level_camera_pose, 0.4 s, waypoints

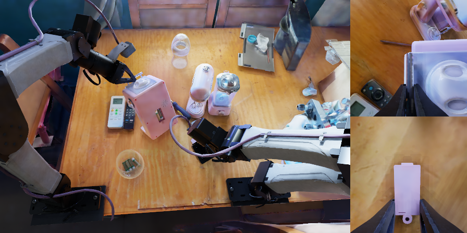R 116 690 235, -18 94 30, 86 0 51, 25. L -127 542 424, 67 73 14, 60 -42 -69, 7. Camera 716, 3 89 46, 100 -4 0
R529673309482594530586500551025 L468635356567573514560458431007

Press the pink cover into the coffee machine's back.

R512656317454579540574508567020 L451642355576560525565436458000
